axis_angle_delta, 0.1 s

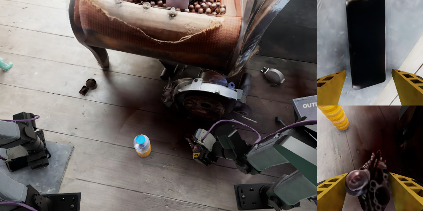R 191 -178 78, 29 52 -81, 86 -51 -2, 75. L 201 498 22, -11 29 -95, 94 34 0, 93. Camera 68 16 867, 36 -4 -93, -5 -100 2

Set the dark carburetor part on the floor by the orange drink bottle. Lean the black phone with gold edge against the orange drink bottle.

right position: 0.0 0.0 0.0; rotation: 0.85 -0.45 0.28 0.1; gripper: 3.5
left position: 0.1 0.4 0.0; rotation: 0.19 -0.46 -0.87 0.5; gripper: 9.3
